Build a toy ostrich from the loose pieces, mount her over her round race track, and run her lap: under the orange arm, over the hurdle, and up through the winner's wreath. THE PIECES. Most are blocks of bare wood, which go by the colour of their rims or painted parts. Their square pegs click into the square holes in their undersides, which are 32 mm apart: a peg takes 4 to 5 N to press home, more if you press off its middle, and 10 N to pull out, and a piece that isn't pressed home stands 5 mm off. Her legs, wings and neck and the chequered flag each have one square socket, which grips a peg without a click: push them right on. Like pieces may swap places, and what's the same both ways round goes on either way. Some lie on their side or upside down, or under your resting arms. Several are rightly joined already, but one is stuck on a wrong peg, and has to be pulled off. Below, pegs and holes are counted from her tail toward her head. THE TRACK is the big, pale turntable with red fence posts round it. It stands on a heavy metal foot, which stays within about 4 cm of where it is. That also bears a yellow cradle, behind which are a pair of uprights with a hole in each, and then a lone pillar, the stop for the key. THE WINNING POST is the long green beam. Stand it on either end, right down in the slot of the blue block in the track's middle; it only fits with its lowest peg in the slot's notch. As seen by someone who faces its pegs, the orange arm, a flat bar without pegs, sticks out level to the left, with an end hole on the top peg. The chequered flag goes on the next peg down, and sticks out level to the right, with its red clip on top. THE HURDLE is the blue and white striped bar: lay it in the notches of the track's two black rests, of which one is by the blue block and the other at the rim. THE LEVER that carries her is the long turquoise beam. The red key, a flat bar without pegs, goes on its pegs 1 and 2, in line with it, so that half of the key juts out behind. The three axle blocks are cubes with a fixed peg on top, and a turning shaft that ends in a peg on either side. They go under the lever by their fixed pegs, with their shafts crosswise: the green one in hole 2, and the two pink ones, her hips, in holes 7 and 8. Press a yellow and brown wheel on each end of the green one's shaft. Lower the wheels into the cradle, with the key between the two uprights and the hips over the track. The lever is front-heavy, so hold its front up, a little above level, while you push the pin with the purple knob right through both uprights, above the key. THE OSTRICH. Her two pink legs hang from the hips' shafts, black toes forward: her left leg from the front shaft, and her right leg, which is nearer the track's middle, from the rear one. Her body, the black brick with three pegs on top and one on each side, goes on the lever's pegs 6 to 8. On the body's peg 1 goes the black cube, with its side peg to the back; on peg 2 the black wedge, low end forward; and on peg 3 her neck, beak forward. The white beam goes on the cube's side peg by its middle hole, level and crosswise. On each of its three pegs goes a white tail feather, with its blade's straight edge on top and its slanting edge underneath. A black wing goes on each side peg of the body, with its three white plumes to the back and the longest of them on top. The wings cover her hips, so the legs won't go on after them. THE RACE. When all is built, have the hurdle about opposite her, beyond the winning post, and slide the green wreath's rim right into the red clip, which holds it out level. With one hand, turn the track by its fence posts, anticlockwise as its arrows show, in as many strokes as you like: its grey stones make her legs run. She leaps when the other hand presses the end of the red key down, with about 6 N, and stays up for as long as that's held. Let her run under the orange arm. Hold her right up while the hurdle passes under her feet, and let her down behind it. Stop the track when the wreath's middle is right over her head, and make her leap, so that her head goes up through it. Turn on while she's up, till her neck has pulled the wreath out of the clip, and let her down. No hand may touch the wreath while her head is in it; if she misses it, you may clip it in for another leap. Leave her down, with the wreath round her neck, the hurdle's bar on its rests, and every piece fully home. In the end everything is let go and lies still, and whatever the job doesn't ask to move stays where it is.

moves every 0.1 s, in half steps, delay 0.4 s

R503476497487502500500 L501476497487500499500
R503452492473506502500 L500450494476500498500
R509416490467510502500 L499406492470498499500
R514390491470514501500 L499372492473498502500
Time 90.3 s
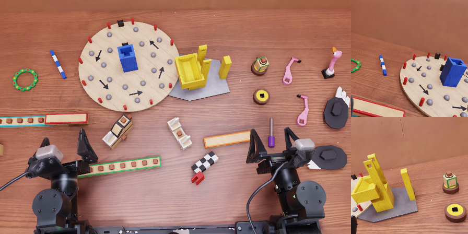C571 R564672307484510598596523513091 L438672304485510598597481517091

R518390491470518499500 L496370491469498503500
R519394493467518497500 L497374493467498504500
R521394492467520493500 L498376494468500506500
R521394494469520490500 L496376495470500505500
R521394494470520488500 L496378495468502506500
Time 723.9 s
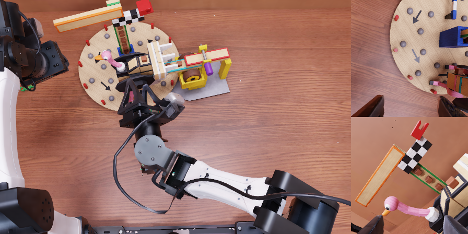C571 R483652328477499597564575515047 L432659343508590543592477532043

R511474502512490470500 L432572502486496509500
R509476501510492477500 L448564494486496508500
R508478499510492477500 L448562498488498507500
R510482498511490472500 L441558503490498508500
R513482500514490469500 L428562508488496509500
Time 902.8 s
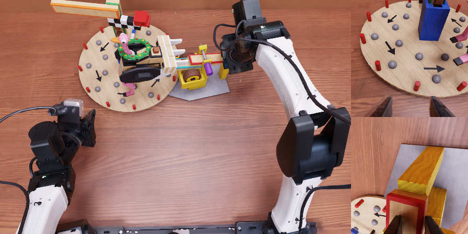C571 R540685363482593531522535409017 L445685324519542589598491483030

R501486497 L490424463537532497500
R502484499 L496434467530530501500
R502482499 L501452470520530501500
R502484499500504496500 L505472479509522501500
R503490501 L502480489504512500500
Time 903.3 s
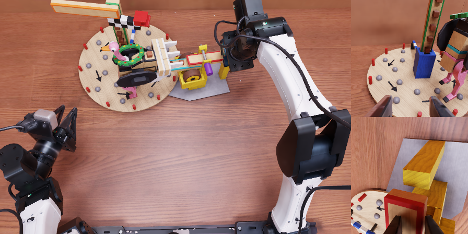C571 R539682363480593531522535409017 L438668320531511595595493470030

R507482502500504496500 L500480496505506502500
R505470502500504496500 L494480500505500502500
R505448507503504497500 L490480502506498504500
R502430516507504497500 L488482502506496504500
R513426501508504499500 L486482503504496505500
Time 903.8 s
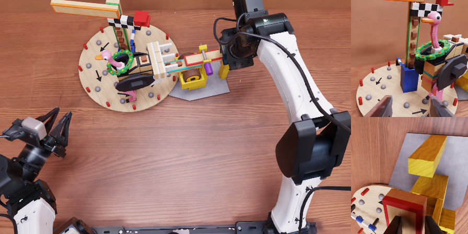C571 R539679362480593529523534409017 L440664316543504590590494457030

R525428486508504499500 L486484503503496503500
R522446485506504498500 L486484503503496503500
R532432473513502500500 L486482503506496504500
R540424466517502500500 L486482503506496504500
R541430461515502501500 L484482504504494505500
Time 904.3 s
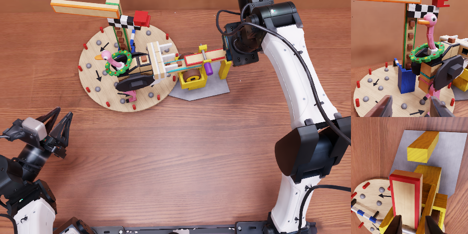C571 R540671358481595525524529407017 L440664316544504590590494456030

R538444464513502500500 L484484504503494503500
R530462467508500499500 L484482504504494505500
R529470470 L484480504506494504500
R525468476507500502500 L484480504507494506500
R520468480507502502500 L484480504506494504500
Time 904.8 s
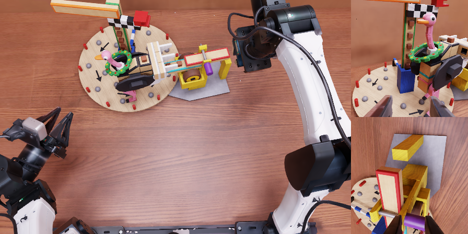C571 R546663350482594528523532408017 L440664316545504589589494456030

R516470481507502502500 L484482504506494504500
R514472482 L484482504504494505500
R516472481 L484484504503494503500
R516472481 L484484504504494505500
R516472481 L484480504506494504500
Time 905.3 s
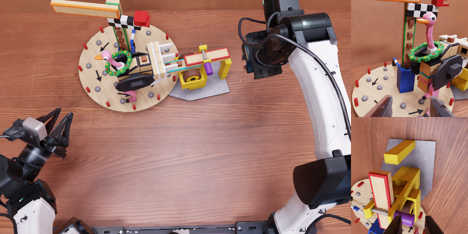C571 R549661347482594528523532408017 L440664316545504589589495456030

R513474484 L484480504506494504500
R509476490 L484482504506494504500
R506478493 L484482504504494505500
R504480494 L484484504504494505500
R505480496 L484482504504494505500
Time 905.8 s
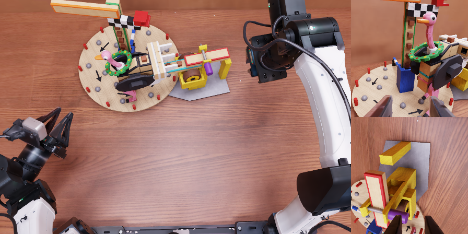C571 R551660344483594529523532408017 L440664316545504589589494456030

R505480496 L484480504507494506500
R505480496 L484480504507494506500
R505480496 L484482504507494506500
R505480496 L484482504506494504500
R505482496 L484482504504494505500
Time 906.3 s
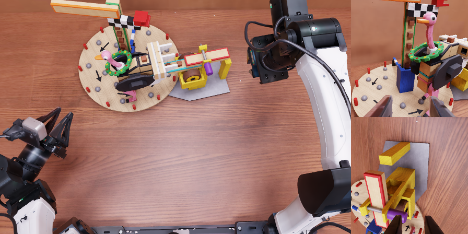C571 R551660343483594529523532408017 L440664316545504589589494456030

R503486497 L486484503503494503500
R501494497 L486484503504494505500
L484480504507494506500
L484480504507494506500
L481482524506500504500
L476484545506506504500
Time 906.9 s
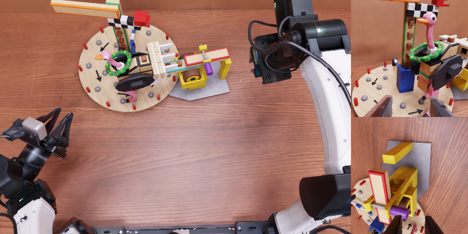C571 R552657343482593531522534409017 L440664316545504589589494456030

L468482568506510504500
L468480578506514504500
L472474568508514505500
L476476571508514505500
L478476577508516505500
L480478572508514505500
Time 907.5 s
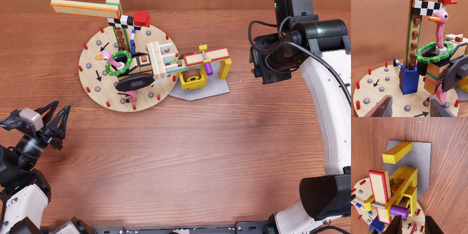C571 R552657343482593531522534409017 L436666325549504587587493451030

L485480574508514505500
L490478581508516505500
L490478574508514505500
L495480577508514503500
L499484577505514502500
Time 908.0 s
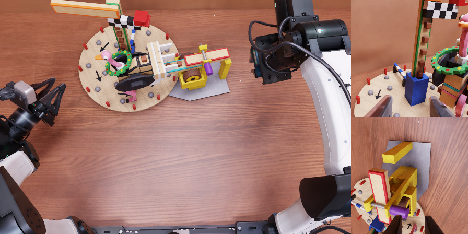C571 R552657343482593531522534409017 L433666339558503581581493442030

L500486575504514500500
L499486565505510502500
L497484555505508502500
L497482548503506503500
L497482542503504503500
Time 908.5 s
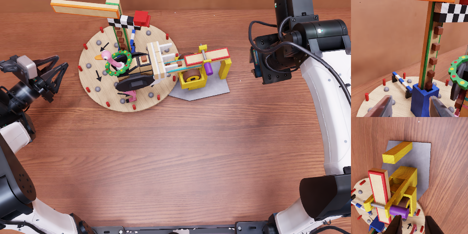C571 R552657343482593531522534409017 L434667354567502574574495433030

L495480532506502504500
L493482528508502503500
L493484528508502503500
L492484529506502504500
L492482529506502504500
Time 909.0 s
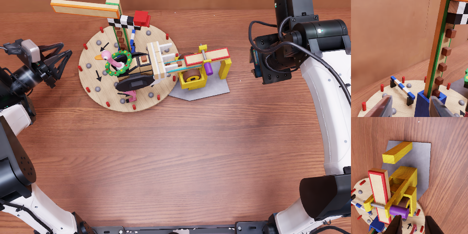C571 R552657343482593531522534409017 L435667362571502570570494429030

L493480526508500503500
L491482521508498503500
L489484515505498502500
L486480514506498504500
L486478514506498504500
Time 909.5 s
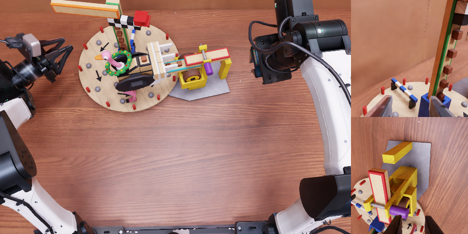C571 R552657343482593531522534409017 L435667366573502569569494427030

L488480513506498504500
L487480511508496503500
L487480511508496503500
L487482511506496504500
L487484511505496502500
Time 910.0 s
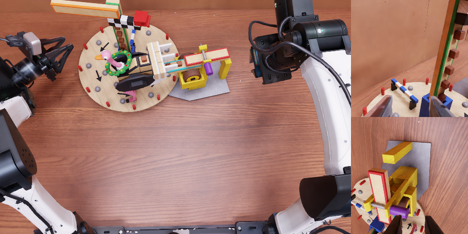C571 R552657343482593531522534409017 L435667366573502568568493427030

L487484511505496502500
L487482511506496504500
L487484511505496502500
L487484511505496502500
L487484511505496502500
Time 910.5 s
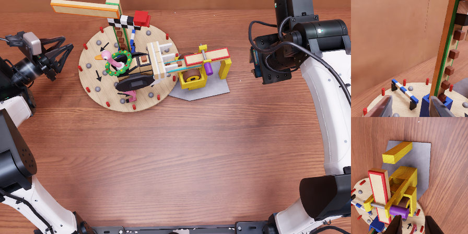C571 R552657343482593531522534409017 L435667366573502568568494427030

L487484511506496504500
L487484511506496504500
R500500500500500500540 L475476486506488504540
R500500500500500500540 L463470458506478504540
R500500500500500500531 L466468460506478504518
R500500500500500500513 L452456452512470508500
R500500500500500500506 L445456446510464509500
L442466436507460508500
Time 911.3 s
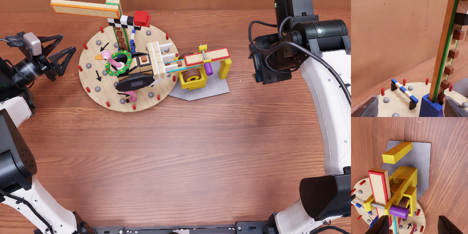C571 R552657343482593531522534409056 L435669363573503569569491428070

L437466434508456510500
L437470434508454510500
L438470438508456510500
L442472447506458511500
L446474454506462511500
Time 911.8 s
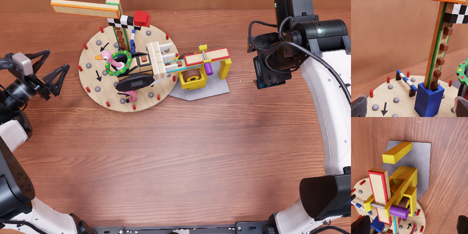C571 R552657343482593531522534409069 L429666350560504580580492440070

L454478462506466511500
L458482467504470509500
L464484477503476507500
L465484481503478507500
L468486482503480507500
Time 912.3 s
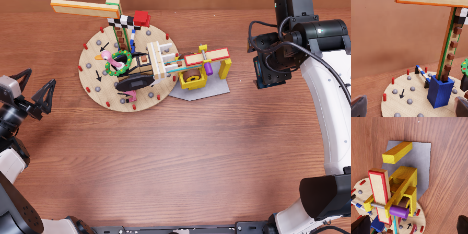C571 R552657343482593531522534409069 L421664338541504591591494459070

L468486482503480507500
L468486482503480507500
L470486483503482507500
L473488491503484507500
L475488501502488506500
